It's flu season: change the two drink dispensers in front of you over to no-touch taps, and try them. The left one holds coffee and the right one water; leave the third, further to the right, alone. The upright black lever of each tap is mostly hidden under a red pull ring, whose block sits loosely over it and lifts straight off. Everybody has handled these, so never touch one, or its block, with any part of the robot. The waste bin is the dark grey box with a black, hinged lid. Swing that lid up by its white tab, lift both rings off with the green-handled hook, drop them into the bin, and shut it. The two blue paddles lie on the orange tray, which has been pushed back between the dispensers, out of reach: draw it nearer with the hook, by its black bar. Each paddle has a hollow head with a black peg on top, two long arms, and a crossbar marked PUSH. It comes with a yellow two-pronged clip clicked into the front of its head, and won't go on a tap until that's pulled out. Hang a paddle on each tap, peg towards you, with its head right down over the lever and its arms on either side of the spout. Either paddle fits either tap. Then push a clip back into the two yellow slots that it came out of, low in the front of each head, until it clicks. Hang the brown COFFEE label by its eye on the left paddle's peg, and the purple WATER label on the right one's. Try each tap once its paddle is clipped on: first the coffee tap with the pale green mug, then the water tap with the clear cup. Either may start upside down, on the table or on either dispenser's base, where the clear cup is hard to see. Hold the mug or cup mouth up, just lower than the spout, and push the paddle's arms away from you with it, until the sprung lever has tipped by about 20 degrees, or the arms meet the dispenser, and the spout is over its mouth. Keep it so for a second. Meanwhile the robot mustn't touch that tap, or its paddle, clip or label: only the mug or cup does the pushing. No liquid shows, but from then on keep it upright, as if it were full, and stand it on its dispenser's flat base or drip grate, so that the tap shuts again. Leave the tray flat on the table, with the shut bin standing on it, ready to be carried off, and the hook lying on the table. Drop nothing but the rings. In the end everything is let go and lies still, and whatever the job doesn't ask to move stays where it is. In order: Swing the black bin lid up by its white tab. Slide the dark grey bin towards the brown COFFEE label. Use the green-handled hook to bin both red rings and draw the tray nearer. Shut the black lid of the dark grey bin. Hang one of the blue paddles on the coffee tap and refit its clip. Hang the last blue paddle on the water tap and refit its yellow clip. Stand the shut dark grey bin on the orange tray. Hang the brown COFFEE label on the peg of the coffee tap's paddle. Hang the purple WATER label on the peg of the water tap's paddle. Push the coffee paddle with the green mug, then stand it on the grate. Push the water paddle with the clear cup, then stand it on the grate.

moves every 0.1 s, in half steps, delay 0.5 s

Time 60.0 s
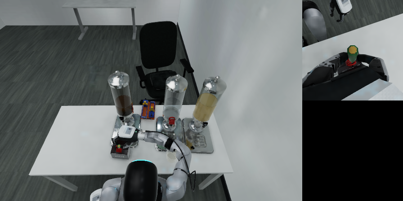C550 R456720349450582471416462538018e545696328 L433794295545586525452500588032e450715249

R512478506483500521490
R502470492493498515490
R494462480496496512490
R492458474495496511490
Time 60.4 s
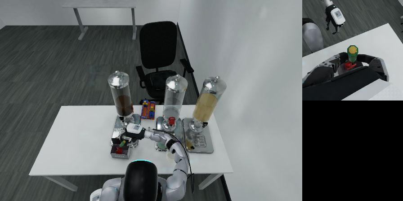C550 R461722354435562456425459552018e543703327 L433794295545586525452500588032e450715249

R489458474495496511490
R489464476495496511490
R490470478495496511490
R492476481495496511490
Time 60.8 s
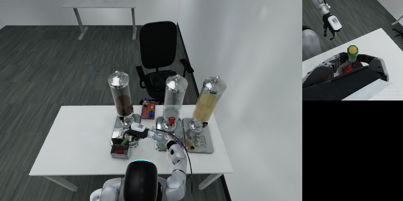C550 R463721356430553453430459558018e541705326 L433794295545586525452500588032e450715249

R493478483495496511490
R494480485496496508490
R495482486496496508490
R495482486496496508490e498508497
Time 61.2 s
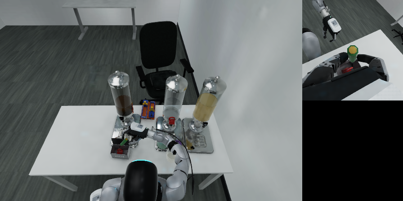C550 R463718355429553453430458558018e545704325 L433794295545586525452500588032e450715249

R494482485495494511490
R494482487497496507490
R497488492
R501494497
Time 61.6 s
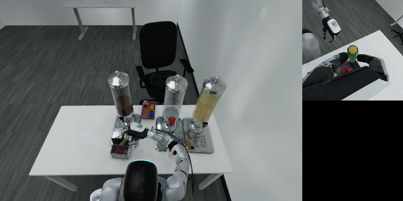C550 R463717354429553453430458558018e545704325 L433794295545586525452500588032e450715249

hold
hold
hold
hold
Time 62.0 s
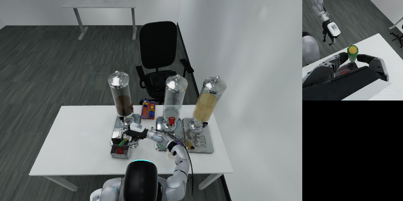C550 R462716353428550451431457558018e545705325 L433794295545586525452500588032e450715249

hold
hold
hold
R500488500
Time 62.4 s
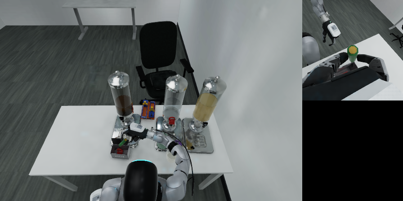C550 R462715352428550451431457558018e545705325 L433794295545586525452500588032e450715249

R500476500
R507450503503500501490
R512426504506500501490
R547420509521502495490
R578426511534504489490
R606442512543502488490
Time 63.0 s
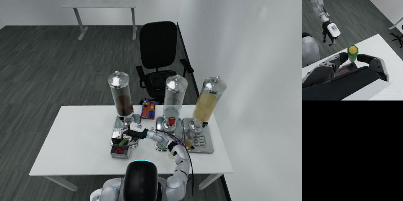C550 R462715352428550451431457558018e546705325 L433794295545586525452500588032e450715249

R610450504546498490490
R615470494549494493490
R622484494551498494490
R622508484555504491490
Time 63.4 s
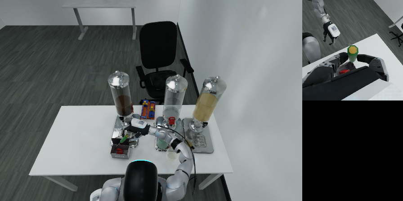C550 R465705353429553454430455556018e550699325 L433794295545586525452500588032e450715249

R622526476558510489490
R605534469560518488490e555530414
R587534464563522486490e547542399
R567524471564528483490
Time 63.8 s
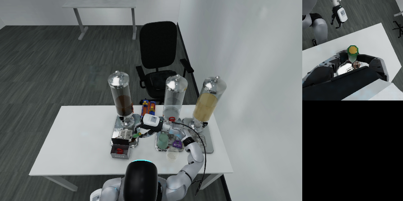C550 R487697355434570472426446541018e561692319 L433794295545586525452500588032e450715249

R557516480565532477490
R548512491564534473490
R547512497566538469490
R547514504564538463490
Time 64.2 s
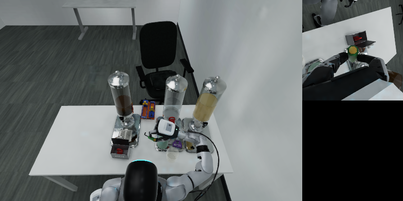C550 R507703350438578499425441529018e569694307 L433794295545586525452500588032e450715249

R550520509559538459490
R547522511546530458490
R541528510533524463490
R533526509518516470490
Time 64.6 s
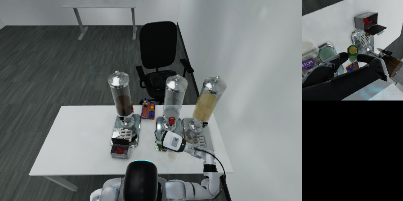C550 R516709345448580530422441523018e573702290 L433794295545586525452500588032e450715249

R523524506511510480490
R514520503502506489490
R506518501e501498487
R502516499494500499490e505492487
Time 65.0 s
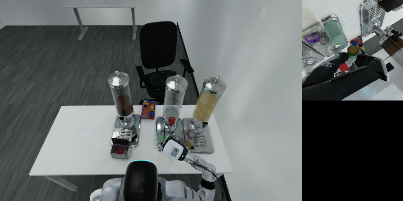C550 R524710346476568569414452518018e566715279 L433794295545586525452500588032e450715249

R500514500494500502490
R497514499492500503490
R499514498492500503490
R499512498494500502490
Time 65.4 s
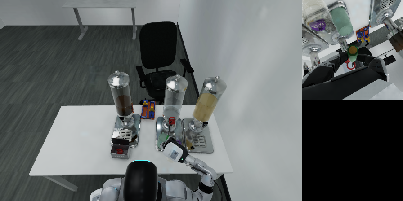C550 R527711347488563577410460519018e564718279 L433794295545586525452500588032e450715249

R499504498
hold
hold
hold
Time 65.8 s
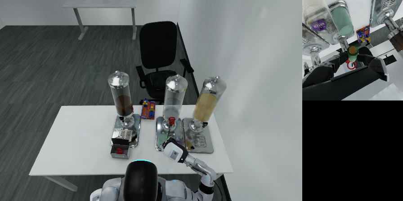C550 R528712347489563577410461519018e564718278 L433794295545586525452500588032e450715249

hold
R502500513
R505500525
R509500538
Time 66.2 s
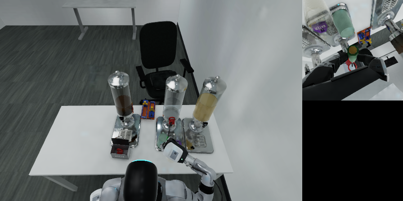C550 R528713347488565575410460520018e564718277 L433794295545586525452500588032e450715249

R513502540
R513496533
R514490524
R514484520
R513480518e517476510
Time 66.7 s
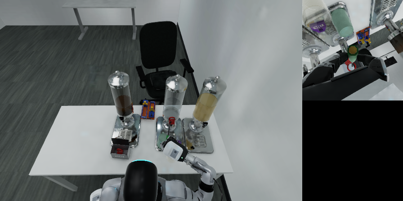C550 R527712349487565575411460519018e564717279 L433794295545586525452500588032e450715249

R508476519e516476513
R505474518
R501456512
R502440506
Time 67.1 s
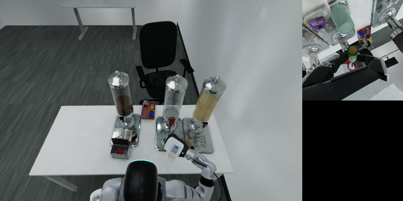C550 R530712355488565575410460520018e566715284 L433794295545586525452500588032e450715249

R498424501
R497418499
R497438499
R497462499503500505490
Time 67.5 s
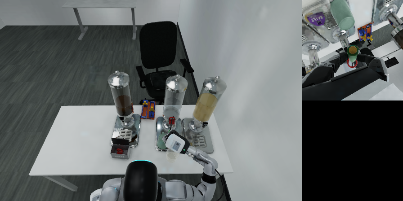C550 R531710357488566574410461521018e569712286 L433794295545586525452500588032e450715249

R501480502
R502486503
R504488502
R501488502
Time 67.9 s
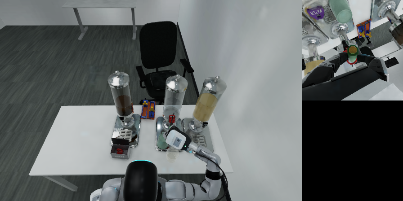C550 R531700358490566574409463521018e573703288 L433794295545586525452500588032e450715249

R501488502
R501488502
R503490501
R503494501
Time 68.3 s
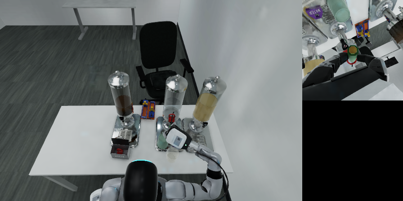C550 R531697358488566574410461521018e574701288 L433794295545586525452500588032e450715249

hold
hold
hold
hold
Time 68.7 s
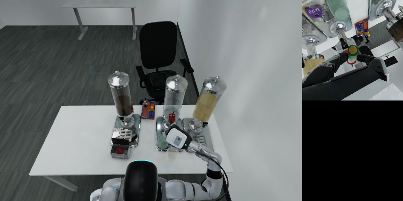C550 R531696358488566575410461520018e574701288 L433794295545586525452500588032e450715249

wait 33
R489506495498496501490
R479512490497492502490
R455522480493486505490
R436528471490480507490
R415530464488472511490
R405532464486470512490
R399532460486468515490
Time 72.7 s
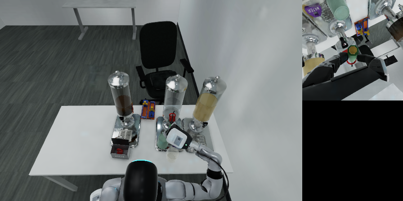C550 R531696358488565575410461520018e574701288 L433794295545586525452500588032e450715249

R399530456487468516490
R404532449486468515490
R407534443486470512490
R415540437485472510490
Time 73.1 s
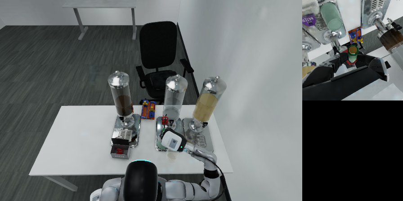C550 R521700354478568570410458511018e572704289 L433794295545586525452500588032e450715249

R417542433484472509490
R422546430485474506490
R424550426483474504490
R423550427484474501490
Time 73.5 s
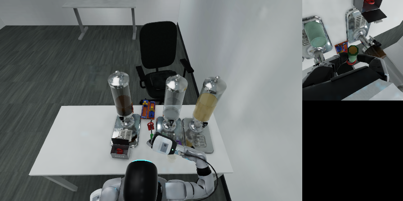C550 R504704347460569560413451498018e570709292 L433794295545586525452500588032e450715249

R423550431484472499490
R426542446488474496490
R430536458491476494490
R441530475494480495490
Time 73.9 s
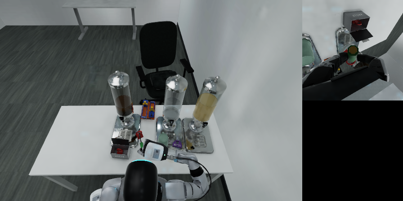C550 R493710338450571550416447491018e566714293 L433794295545586525452500588032e450715249

R451530485494482495490
R470540489496488498490
R483550485497492499490
R489554484498494501490
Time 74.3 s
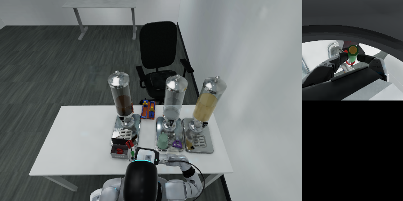C550 R479718328444574536418446482018e559720296 L433794295545586525452500588032e450715249

R489550484500494500490
R491546484497494502490
R493544486493494505490
R494516492479496512490
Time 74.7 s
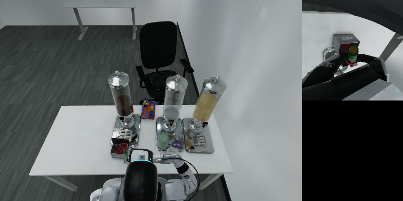C550 R473724328444577531417448478018e555722300 L433794295545586525452500588032e450715249

R496490498468498520490
R498468501456500528490
R499456506454502532490
R501456509453502530490
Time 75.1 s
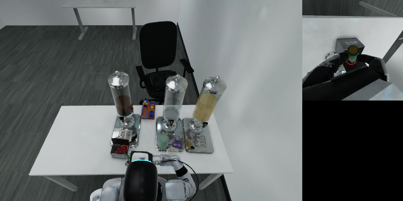C550 R473733328444577530417448480018e553725296 L433794295545586525452500588032e450715249

R504458512454500529490
R506460513456500531490
R507464514456502531490
R505468511454500529490
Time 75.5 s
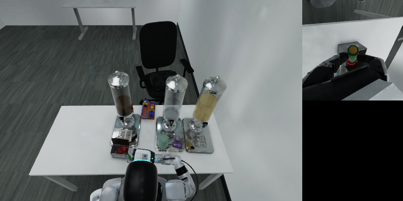C550 R475735330440578520420441490018e553726295 L433794295545586525452500588032e450715249

R504468509454500529490
R503472508456500531490
R504474509456500531490
R504478512456500531490
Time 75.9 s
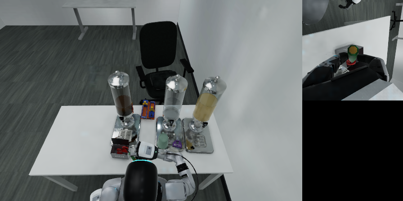C550 R477730336429570502431429515018e553725298 L433794295545586525452500588032e450715249

R504478512456500531490
R504482512456500531490
R504484512456500531490
R500486507467500526490
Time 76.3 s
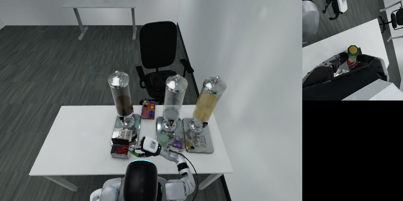C550 R479727340420560490441427535018e553724299 L433794295545586525452500588032e450715249

R497484499476498521490
R492478488490496514490
R489474481496494508490
R485468474500494507490
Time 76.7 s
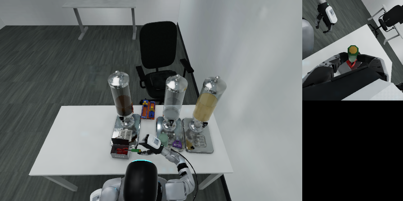C550 R482727344412544480454433557018e552724300 L433794295545586525452500588032e450715249

R482462471502494506490
R483464473503494508490
R486468476503492505490
R486474480502492506490
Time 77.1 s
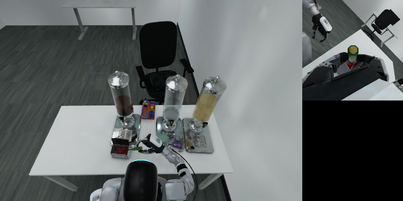C550 R483727347408531477462439570018e551725300 L433794295545586525452500588032e450715249

R489480481502494506490
R487484482502494506490
R489486481502494506490
R489484484502494506490
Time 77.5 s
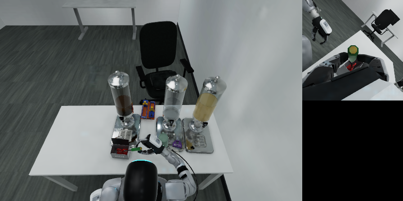C550 R483724345408531477462440571018e553725297 L433794295545586525452500588033e450715249

R489484484502494506490
R491488487502494506490
R494492492
R497496495
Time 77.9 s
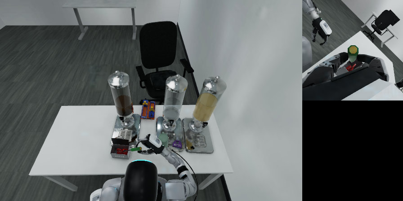C550 R482723345408531477462440571018e553725296 L433794295545586525452500588033e450715249

hold
hold
hold
R500486500
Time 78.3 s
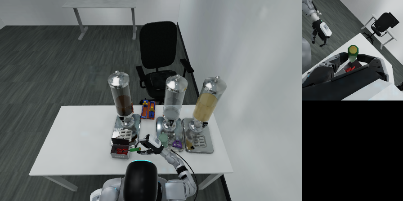C550 R481721343408529475462439569018e553725296 L433794295545586525452500588033e450715249

R500472500
R504458499504502492490
R510452500509504484490
R522488507522510465490
R527524515533514453490
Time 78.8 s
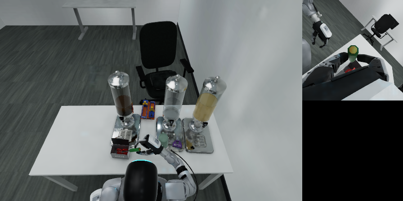C550 R481721343407528475462438569018e553725296 L433794295545586525452500588033e450715249

R524552527542518442490
R517560539544518438490
R508558560546520439490
R505556577548522440490
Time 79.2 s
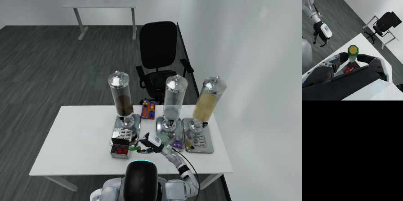C550 R482715343409535476459438567018e557722296 L433794295545586525452500588033e450715249

R504564594548524440490
R506572603547524438490
R506590603546522437490
R510602602544522438490
